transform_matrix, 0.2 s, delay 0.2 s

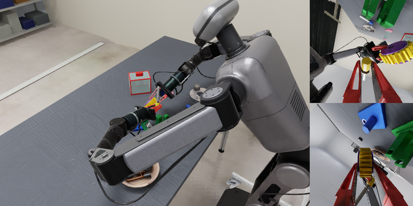R 378 9 164, 25 88 -39, -80 -3 -60, 34. L 320 82 199, -14 -98 -15, 95 -9 -30, 20. Camera -140 808 906, 42 -66 -63, -84 -54 0
right matrix: 0.540 -0.803 0.253 0.378 -0.467 -0.035 0.884 0.009 -0.701 -0.595 -0.393 0.164; gripper: 0.034
left matrix: -0.282 0.949 -0.142 0.320 0.188 -0.090 -0.978 0.082 -0.941 -0.302 -0.153 0.199; gripper: 0.020

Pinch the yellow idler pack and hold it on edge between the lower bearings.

right matrix: 0.293 -0.926 0.238 0.328 -0.607 0.012 0.795 -0.027 -0.739 -0.377 -0.558 0.175; gripper: 0.000
left matrix: -0.283 0.949 -0.142 0.321 0.187 -0.091 -0.978 0.082 -0.941 -0.303 -0.152 0.198; gripper: 0.000
